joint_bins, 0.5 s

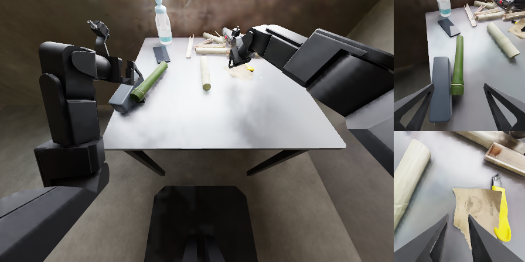R joints -73 18 71 -40 -68 5 58, 809 -160 48, 43 20 -88, 43 -90 1, 37. L joints 27 -23 2 110 33 -4 -88, 603 272 138, 72 -19 -67, -25 -97 0, 99. Torso joints 140. Base. Camera 218 24 396, 50 0 -86, 0 -100 0

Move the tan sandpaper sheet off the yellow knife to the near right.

129 123 129 137 128 132 122 97 128 128 128 128 128 128 128 253 128 128 128 128
